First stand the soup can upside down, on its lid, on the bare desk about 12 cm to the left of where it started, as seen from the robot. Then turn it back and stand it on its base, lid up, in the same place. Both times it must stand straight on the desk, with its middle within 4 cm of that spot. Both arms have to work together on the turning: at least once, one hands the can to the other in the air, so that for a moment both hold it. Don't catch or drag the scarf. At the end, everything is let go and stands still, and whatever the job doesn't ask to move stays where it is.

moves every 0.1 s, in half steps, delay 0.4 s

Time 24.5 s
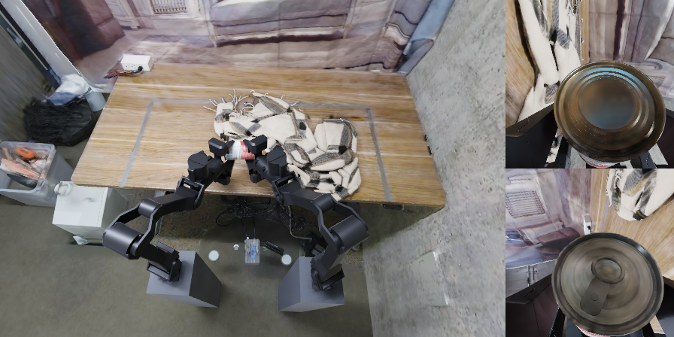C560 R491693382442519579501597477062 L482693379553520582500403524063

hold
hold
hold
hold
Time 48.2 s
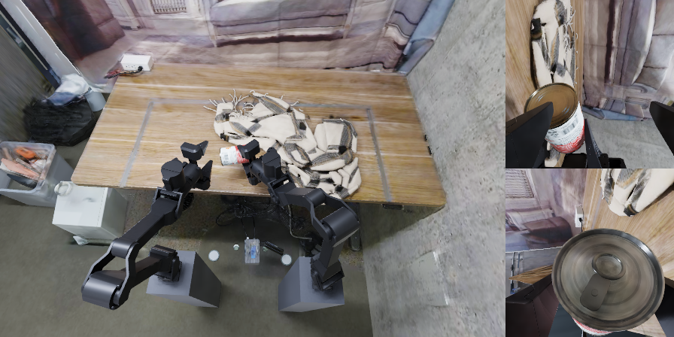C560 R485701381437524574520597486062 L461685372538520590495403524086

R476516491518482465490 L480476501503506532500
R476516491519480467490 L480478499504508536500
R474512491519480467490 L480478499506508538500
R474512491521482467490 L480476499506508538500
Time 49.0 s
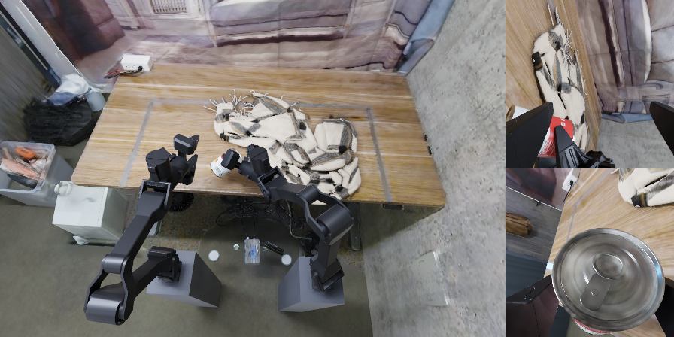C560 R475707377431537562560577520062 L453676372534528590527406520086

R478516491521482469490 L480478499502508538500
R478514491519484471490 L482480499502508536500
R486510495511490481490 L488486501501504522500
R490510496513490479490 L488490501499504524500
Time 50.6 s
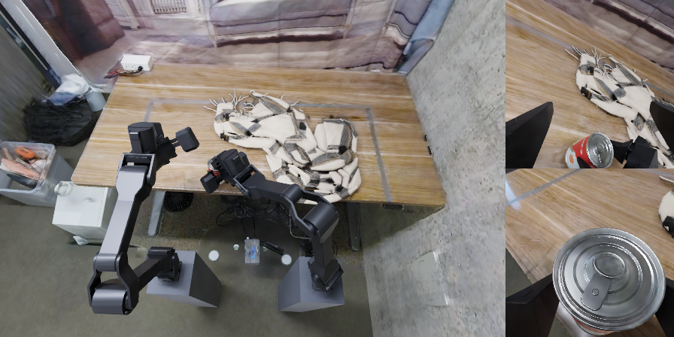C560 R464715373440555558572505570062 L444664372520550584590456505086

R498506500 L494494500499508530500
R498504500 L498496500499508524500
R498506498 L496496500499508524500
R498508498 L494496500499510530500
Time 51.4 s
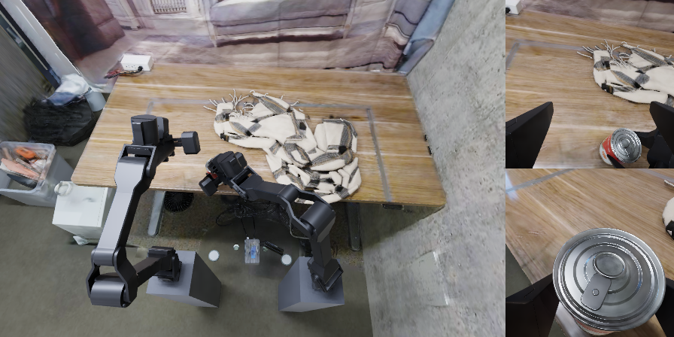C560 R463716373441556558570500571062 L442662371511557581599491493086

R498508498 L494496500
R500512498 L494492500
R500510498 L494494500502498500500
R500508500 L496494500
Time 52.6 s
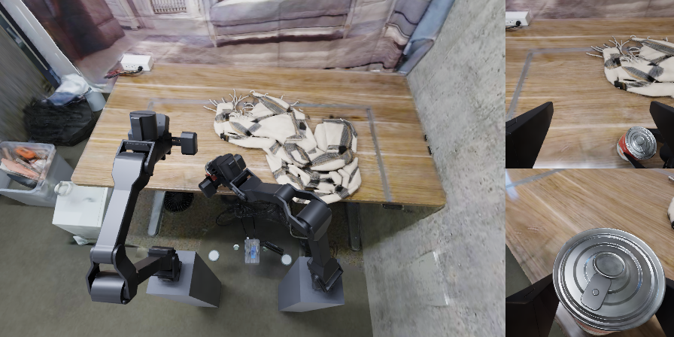C560 R462719373440556558570500572062 L440660371507558581600499492086

R500510500
R500500500
R500500500500500500490
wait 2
R502506500
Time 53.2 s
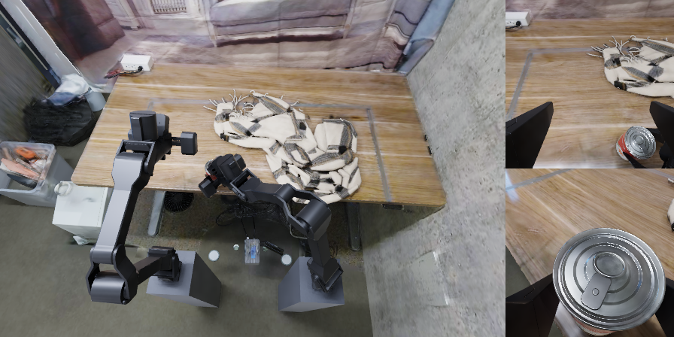C560 R462719373440555558570500572062 L440660371507558581600499492086

R502506500
R500502498500500500524
R498500498500500500524
R500502500500500500523
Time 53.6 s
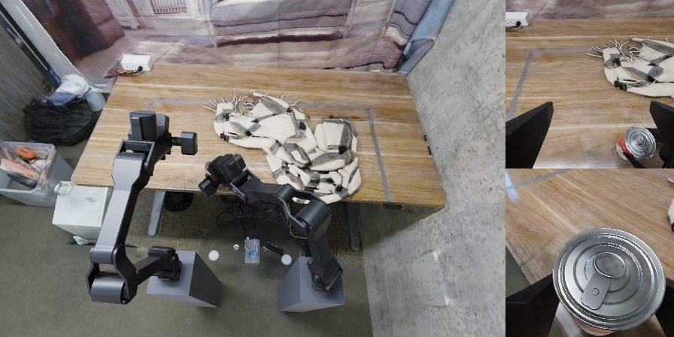C560 R462719373440555558570500572062 L440660371507558581600499492086

hold
hold
hold
hold
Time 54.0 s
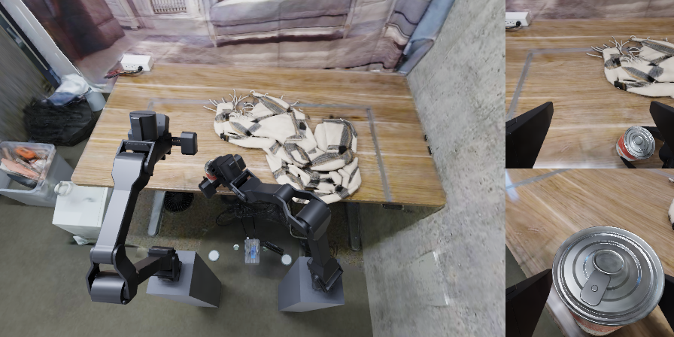C560 R462720373440555558570500572087 L440660371507558581600499492086

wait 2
R508492494
R515480485
R525464477
R531454469
R538442462
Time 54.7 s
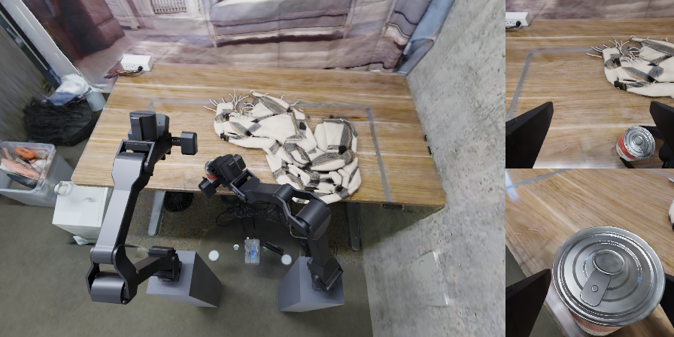C560 R462719372440555558570500572086 L440660371507558581600499492086

R546436458
R544440460
R538446464
R527458473
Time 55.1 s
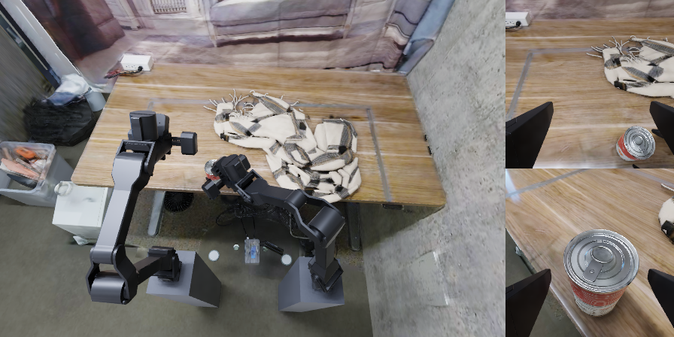C560 R468710367440554558570500572086 L440660371507558581600499492086

R519470479
R509488488
R506496496
hold
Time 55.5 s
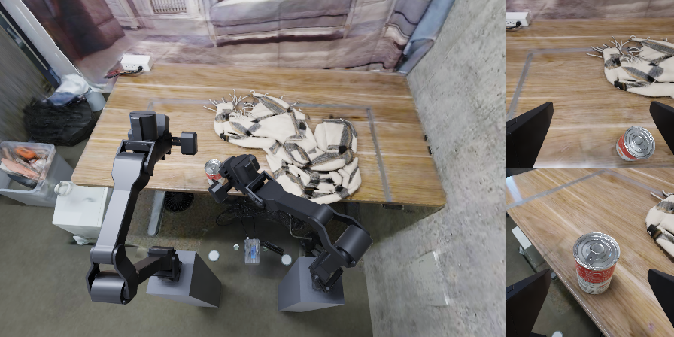C560 R476699359440554558570500572086 L440660371507558581600499492086

hold
hold
hold
hold
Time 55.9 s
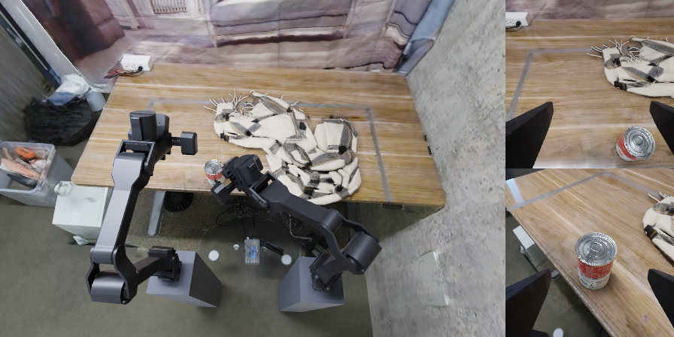C560 R477697358440554558570500572086 L440660371507558581600499492086

hold
hold
hold
hold
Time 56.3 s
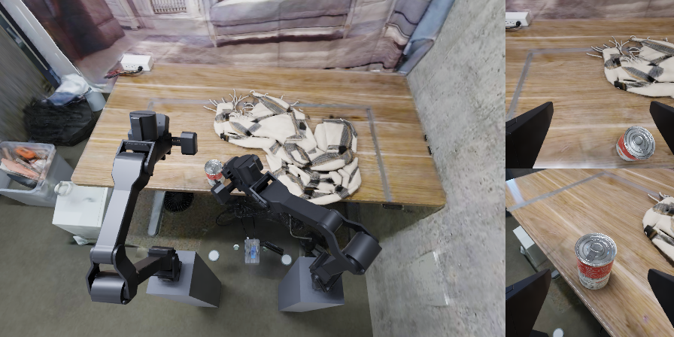C560 R477697358440554558570500572086 L440660371507558581600499492086

hold
hold
hold
hold
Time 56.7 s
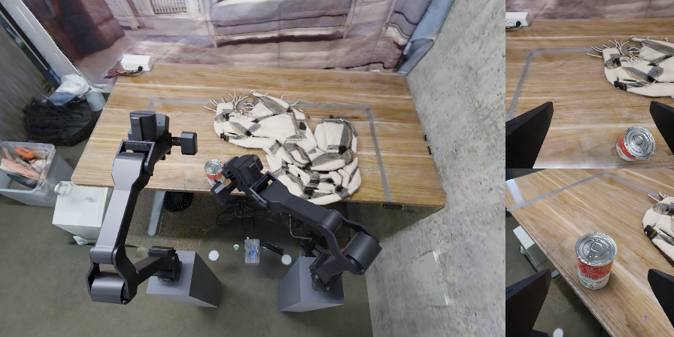C560 R477697358440554558570500572086 L440660371507558581600499492086

hold
hold
hold
hold
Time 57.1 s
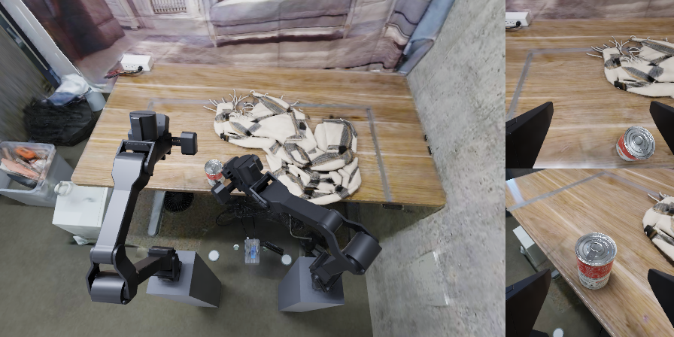C560 R477697358440554558570500572086 L440660371507558581600499492086

done
